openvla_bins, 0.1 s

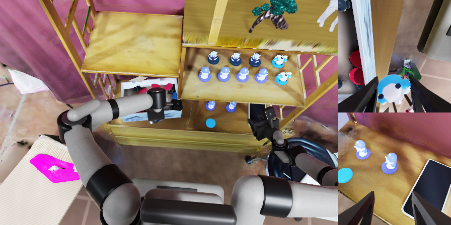R 362 27 1101, -37 -49 79, 90 -39 18, 47. L -59 21 1111, -4 48 88, 14 87 -47, 40. Camera 1135, 1 -41 -91

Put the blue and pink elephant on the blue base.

128 128 128 128 128 128 133 129 140 123 125 127 137 99
